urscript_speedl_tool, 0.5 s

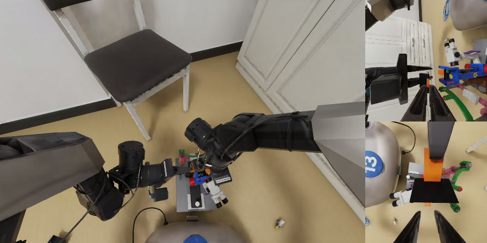R 102 482 103, 7 100 2, -23 0 97, 24. L 16 449 90, 92 33 19, -32 94 -7, 5. Camera 823, 0 86 51, 100 0 0

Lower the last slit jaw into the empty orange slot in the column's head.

speedl(in_tool([-0.001, -0.002, -0.034, 0.01, 0.02, 0.01]), a=5) # right
rq_move(195) # right
speedl(in_tool([0.002, 0.042, 0.018, 0.00, 0.00, 0.00]), a=5) # left
rq_move(255) # left
